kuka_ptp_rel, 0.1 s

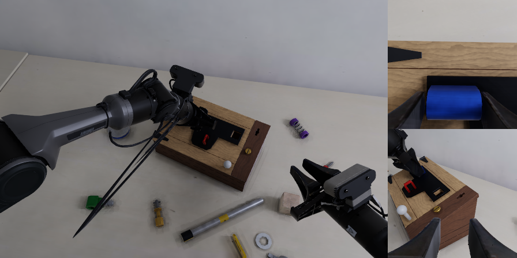R joints -17 92 -23 -66 -63 25, 335 -217 175, 75 62 -24, 64 -77 0, 25. L joints -33 121 -92 16 33 -27, 470 37 120, 55 -17 -82, -29 -96 1, 52. Camera 9 -63 697, 59 12 -80, 20 -98 0

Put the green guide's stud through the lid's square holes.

R: GRIP(24.4)
L: PTP_REL {A1 -0.29, A2 -1.42, A3 0.85, A4 0.03, A5 0.58, A6 -0.20}
L: GRIP(52.2)
